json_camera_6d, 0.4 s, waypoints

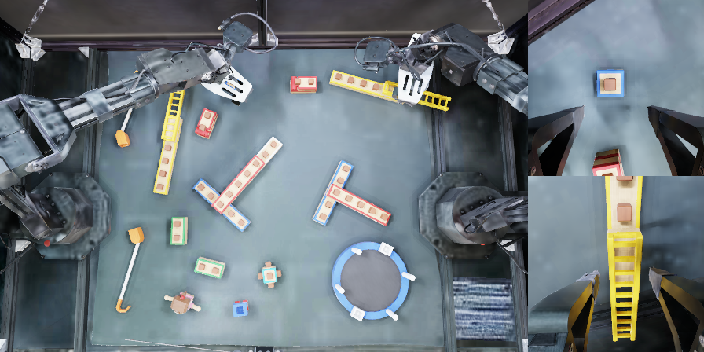R 320 -209 822, 2 12 99, 28 -95 11, 44. L -85 -213 831, 14 -11 98, 85 52 -6, 61. Camera 853, -1 -11 -99
{"right": {"position": [0.320, -0.209, 0.822], "rotation": [-0.959, -0.278, 0.054, 0.282, -0.953, 0.107], "gripper": 0.044}, "left": {"position": [-0.085, -0.213, 0.831], "rotation": [0.504, -0.848, -0.162, 0.853, 0.519, -0.062], "gripper": 0.061}}

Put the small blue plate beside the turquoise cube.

{"right": {"position": [0.320, -0.209, 0.822], "rotation": [-0.960, -0.276, 0.054, 0.280, -0.954, 0.107], "gripper": 0.045}, "left": {"position": [-0.078, -0.227, 0.872], "rotation": [0.503, -0.848, -0.165, 0.853, 0.518, -0.061], "gripper": 0.062}}
